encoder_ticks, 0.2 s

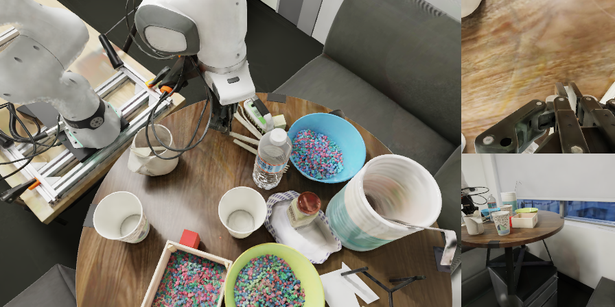R joints 16 -19 11 -144 -5 129 13, 406 181 41, 11 -7 -99, -30 95 -10, 9. Camera 660 -93 651, -30 34 -89, 74 67 1
2230,1837,2172,410,1989,3518,2192,9

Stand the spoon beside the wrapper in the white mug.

2231,1840,2171,419,1992,3512,2189,0
